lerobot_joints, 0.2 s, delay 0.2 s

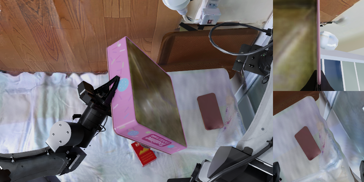R joints -32 78 98 -84 -2 -3, 241 -370 319, 40 -21 -89, -47 -88 -1, 97. L joints -46 68 10 83 -5 -113, 237 12 308, 70 -57 43, -3 58 81, 2. Camera -116 -23 823, 53 -3 -85, -5 -100 0
{"right_j1.pos": -31.5, "right_j2.pos": 77.6, "right_j3.pos": 98.5, "right_j4.pos": -84.1, "right_j5.pos": -1.8, "right_j6.pos": -3.1, "right_grip.pos": 99, "left_j1.pos": -45.5, "left_j2.pos": 67.9, "left_j3.pos": 10.4, "left_j4.pos": 83.2, "left_j5.pos": -5.4, "left_j6.pos": -113.0, "left_grip.pos": 2}

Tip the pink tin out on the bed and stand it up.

{"right_j1.pos": -31.5, "right_j2.pos": 77.6, "right_j3.pos": 98.5, "right_j4.pos": -84.1, "right_j5.pos": -1.8, "right_j6.pos": -3.1, "right_grip.pos": 100, "left_j1.pos": -45.5, "left_j2.pos": 66.9, "left_j3.pos": 10.5, "left_j4.pos": 83.2, "left_j5.pos": -5.3, "left_j6.pos": -114.2, "left_grip.pos": 0}
